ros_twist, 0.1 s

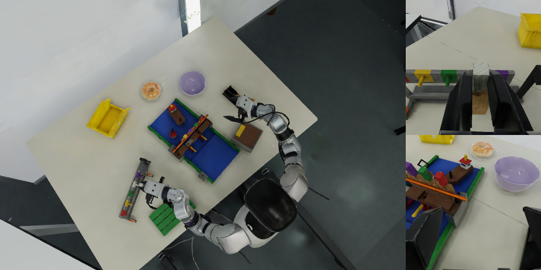R 403 -186 170, 76 49 -42, 55 -84 2, 82. L 361 295 161, 79 53 -31, 56 -83 -1, 12. Camera 117 177 1215, 24 -18 -95, -61 -79 0

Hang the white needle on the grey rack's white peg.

right_twist: {linear: {x: 0.000, y: 0.000, z: 0.000}, angular: {x: 0.00, y: 0.00, z: 0.00}}
right_gripper: {position: 0.082}
left_twist: {linear: {x: 0.016, y: -0.006, z: -0.027}, angular: {x: -0.04, y: 0.03, z: 0.00}}
left_gripper: {position: 0.000}
